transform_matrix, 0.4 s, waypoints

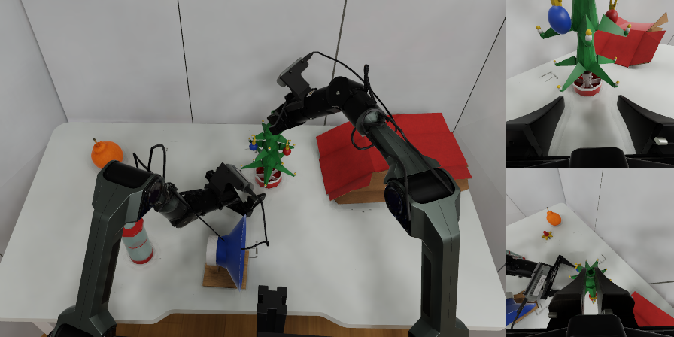R 503 -29 234, 41 59 -70, 80 -60 -4, 13. L 444 33 39, 60 -70 -39, -76 -65 0, 91. Camera -235 9 980, 62 1 -79, 2 -100 0
right matrix: 0.442 0.800 0.406 0.503 0.541 -0.599 0.590 -0.029 0.715 -0.041 -0.698 0.234; gripper: 0.013
left matrix: 0.250 -0.757 0.604 0.444 -0.296 -0.654 -0.696 0.033 0.922 -0.004 -0.387 0.039; gripper: 0.091

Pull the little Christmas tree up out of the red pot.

right matrix: 0.486 0.793 0.367 0.517 0.493 -0.596 0.635 -0.045 0.722 -0.128 -0.680 0.239; gripper: 0.000
left matrix: 0.210 -0.709 0.673 0.468 -0.215 -0.705 -0.676 0.006 0.954 -0.003 -0.300 0.032; gripper: 0.092
